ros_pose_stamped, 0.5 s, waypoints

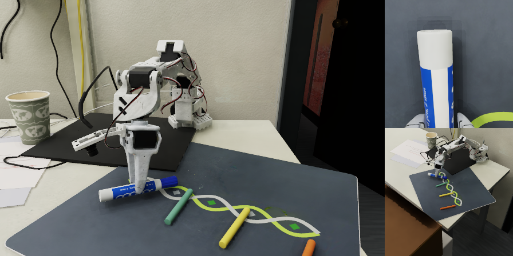R 316 -12 29, 28 1 -96, -77 -59 -23, 16. Camera 679 135 265, -92 -17 -36, -18 98 1
pose: {position: {x: 0.3163, y: -0.0119, z: 0.0293}, orientation: {x: -0.883, y: 0.447, z: -0.127, w: 0.067}}
gripper: {position: 0.0162}

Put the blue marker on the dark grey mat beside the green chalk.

pose: {position: {x: 0.3141, y: -0.0141, z: 0.0192}, orientation: {x: -0.884, y: 0.448, z: -0.121, w: 0.065}}
gripper: {position: 0.0295}
